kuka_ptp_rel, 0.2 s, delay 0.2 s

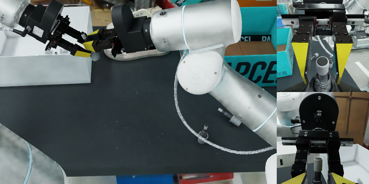R joints -38 65 -27 110 -97 47 53, 681 167 298, 22 92 -34, 97 -23 0, 25. L joints 63 83 2 98 55 -2 -4, 682 173 271, -20 -86 -47, -97 23 0, 31. Camera 57 43 813, 66 -1 -75, -1 -100 1

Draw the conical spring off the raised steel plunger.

R: PTP_REL {A1 -0.03, A2 -0.07, A3 0.03, A4 -0.03, A5 -0.04, A6 -0.02, A7 0.17}
R: GRIP(19.6)
L: GRIP(0.0)
